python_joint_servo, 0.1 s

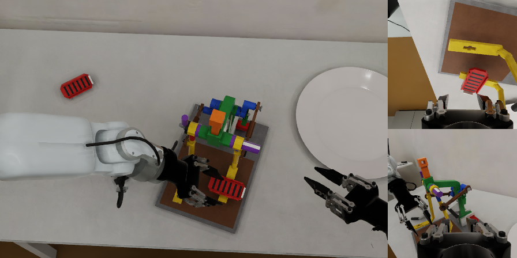R joints -21 -1 -53 111 74 16 -22, 431 -214 221, 58 72 -37, 72 -67 -17, 34. L joints -31 -60 108 -92 112 4 -21, 420 -32 109, -2 -68 -73, 100 -1 -2, 58. Camera 113 -1 1092, 42 3 -91, 8 -100 0
right.servo_j([-0.370, -0.021, -0.920, 1.932, 1.288, 0.279, -0.383])
right.gripper.move(0.034)
left.servo_j([-0.550, -1.045, 1.881, -1.598, 1.953, 0.069, -0.358])
left.gripper.move(0.058)

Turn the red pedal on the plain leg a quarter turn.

right.gripper.move(0.035)
left.servo_j([-0.535, -1.081, 1.890, -1.466, 2.028, 0.198, -0.514])
left.gripper.move(0.057)
